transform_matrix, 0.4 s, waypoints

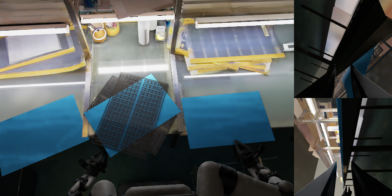R 289 -430 -2, 89 46 0, 0 1 -100, 27. L 289 245 -42, 89 -45 -10, 28 34 90, 27. Camera -15 34 1224, 43 -2 -90, -5 -100 0
right matrix: 0.462 -0.004 0.887 0.289 -0.887 0.006 0.462 -0.430 -0.007 -1.000 -0.001 -0.002; gripper: 0.027
left matrix: 0.367 0.276 0.888 0.289 0.825 0.344 -0.448 0.245 -0.429 0.897 -0.101 -0.042; gripper: 0.027

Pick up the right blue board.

right matrix: 0.459 -0.004 0.888 0.290 -0.888 -0.012 0.459 -0.432 0.009 -1.000 -0.009 -0.001; gripper: 0.028
left matrix: 0.372 0.282 0.884 0.289 0.823 0.341 -0.455 0.245 -0.429 0.897 -0.105 -0.042; gripper: 0.028
